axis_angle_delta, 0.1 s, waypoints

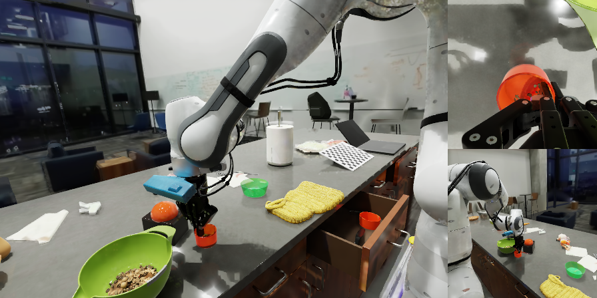R 458 212 65, -1 -2 -100, 98 19 -1, 6. Camera 15 488 410, 73 -64 -23, -67 -74 -7

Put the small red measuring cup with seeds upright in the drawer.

position: -0.6 0.2 2.9; rotation: 0.44 -0.22 0.87 2.1; gripper: 0.0
